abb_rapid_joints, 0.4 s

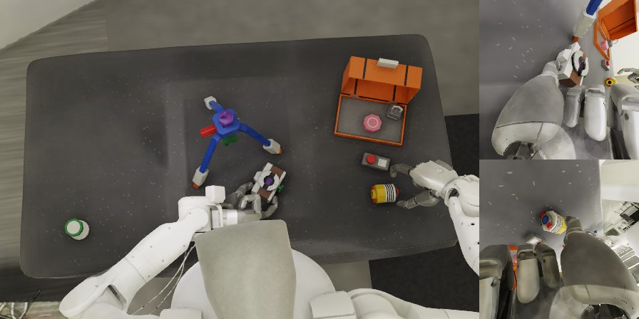R joints -52 -77 119 91 -104 5 31, 321 -426 59, -8 37 -92, -100 -3 8, 67, tips -57 -59 199, -53 -136 198, -23 -77 97, -4 -81 91, 15 -88 82. L joints 25 -32 30 96 110 -37 3, 360 -60 27, 76 -56 -31, -59 -81 2, 59, tips -51 65 200, -50 137 199, -21 75 100, -1 76 94, 18 83 84. Camera 75 26 1538, 24 -2 -97, -10 -100 0
T_ROB_R: MoveAbsJ [-51.9,-77.5,118.8,91.1,-103.8,5.5,30.6], vmax, fine, tool0;
T_ROB_R: g_MoveTo 66.8;
T_ROB_R: Set_thumb [-56.5,-58.6,199.0];
T_ROB_R: Set_index [-53.5,-136.1,197.9];
T_ROB_R: Set_middle [-23.1,-77.5,96.9];
T_ROB_R: Set_ring [-3.6,-80.6,90.8];
T_ROB_R: Set_little [15.4,-87.6,81.9];
T_ROB_L: MoveAbsJ [25.3,-32.3,30.3,96.2,109.8,-37.3,2.6], vmax, fine, tool0;
T_ROB_L: g_MoveTo 59.1;
T_ROB_L: Set_thumb [-50.9,64.6,200.0];
T_ROB_L: Set_index [-50.3,137.3,199.5];
T_ROB_L: Set_middle [-20.5,75.3,100.5];
T_ROB_L: Set_ring [-1.0,76.0,94.4];
T_ROB_L: Set_little [18.2,82.8,84.4];

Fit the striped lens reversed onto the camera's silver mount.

T_ROB_R: MoveAbsJ [-51.4,-79.4,114.7,90.7,-102.2,2.0,29.2], vmax, fine, tool0;
T_ROB_R: g_MoveTo 69.0;
T_ROB_R: Set_thumb [-56.5,-58.8,199.0];
T_ROB_R: Set_index [-53.3,-135.8,197.9];
T_ROB_L: g_MoveTo 43.1;
T_ROB_L: Set_thumb [-51.1,64.1,200.0];
T_ROB_L: Set_index [-50.0,136.5,199.5];
T_ROB_L: Set_middle [-20.6,75.3,100.4];
T_ROB_L: Set_ring [-1.0,76.1,94.3];
